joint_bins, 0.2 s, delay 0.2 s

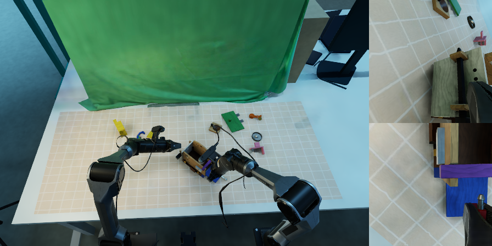R joints 37 95 -56 2 41 -12, 270 -91 74, 18 17 -97, 72 -70 2, 6. L joints -11 113 -63 -85 53 72, 393 70 92, 25 -83 -49, -39 -55 74, 0. Camera -112 33 1027, 56 0 -83, -2 -100 -2

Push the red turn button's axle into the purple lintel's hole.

128 128 128 128 128 128 0 128 128 128 128 128 128 0
